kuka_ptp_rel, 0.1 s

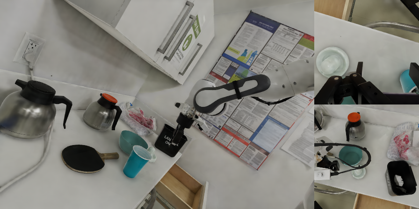R joints -3 7 2 -132 -8 137 -38, 513 -18 182, -4 -9 -99, -68 73 -4, 72. Camera 62 665 425, 70 -70 -14, -54 -65 53

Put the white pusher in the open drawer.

PTP_REL {A1 -1.95, A2 3.54, A3 0.54, A4 3.58, A5 1.75, A6 0.55, A7 -5.44}
GRIP(71.6)
